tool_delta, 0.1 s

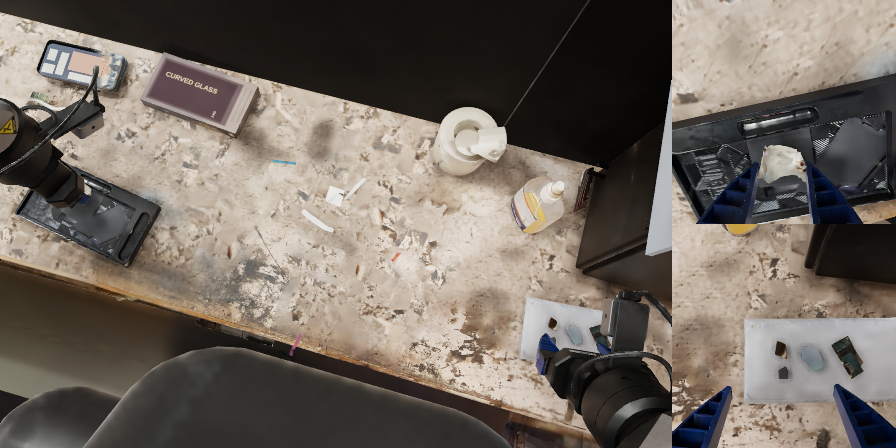R 318 803 34, 8 89 44, 98 0 -18, 69. L -399 860 268, 5 100 -3, 81 -6 -58, 31. Camera 905, 0 97 25, 100 0 0

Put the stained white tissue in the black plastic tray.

R500500500500500500501 L468460486506500489469
